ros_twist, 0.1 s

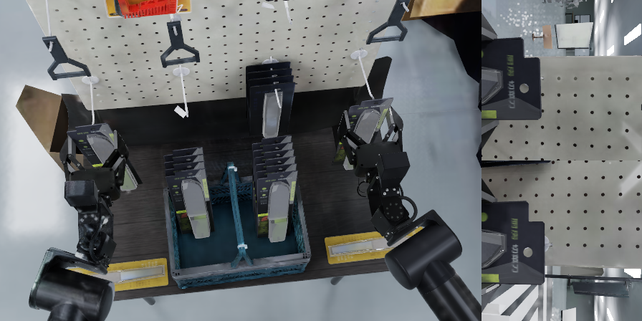R 602 -235 365, 100 1 0, 1 -100 3, 78. L 599 284 381, 100 1 -1, 1 -100 3, 78. Camera 137 57 1412, 35 -4 -94, -10 -99 0

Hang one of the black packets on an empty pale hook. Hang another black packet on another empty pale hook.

right_twist: {linear: {x: 0.014, y: -0.013, z: -0.029}, angular: {x: 0.00, y: 0.00, z: 0.00}}
right_gripper: {position: 0.068}
left_twist: {linear: {x: 0.018, y: 0.003, z: -0.016}, angular: {x: 0.02, y: -0.11, z: -0.01}}
left_gripper: {position: 0.067}
